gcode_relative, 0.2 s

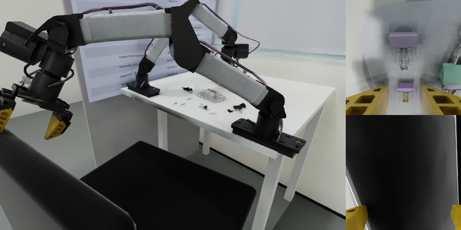R -524 5 107, -56 1 -83, 83 0 -56, 83. L 330 62 16, -1 0 -100, 0 -100 0, 31. Camera -556 -500 330, 62 66 -43, 73 -69 0

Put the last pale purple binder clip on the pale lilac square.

T1 G91 G1 X-0.6 Y0.2 Z1.5 A0.3 B0.2 C0.1 S66.4
T2 G91 G1 X-0.9 Y0.2 Z21.5 A-0.8 B-0.6 C-0.5 S30.9
